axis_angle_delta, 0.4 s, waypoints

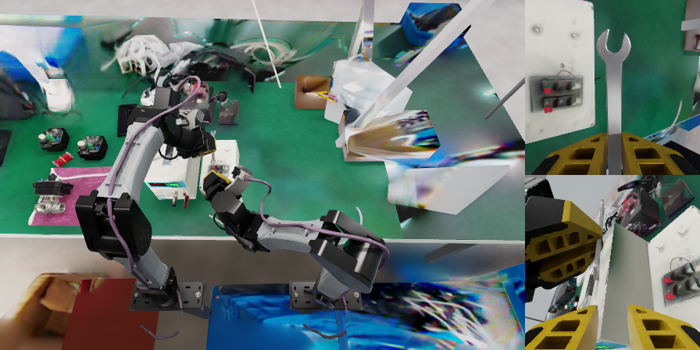R 296 94 197, 91 38 -17, 10 -60 -80, 20. L 372 110 221, 26 -56 -79, 3 -81 58, 9. Camera -110 -26 895, 51 -2 -86, 0 -100 2

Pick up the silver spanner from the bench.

right position: 2.1 1.0 1.4; rotation: 0.86 -0.48 -0.16 0.4; gripper: 1.9
left gripper: 0.0
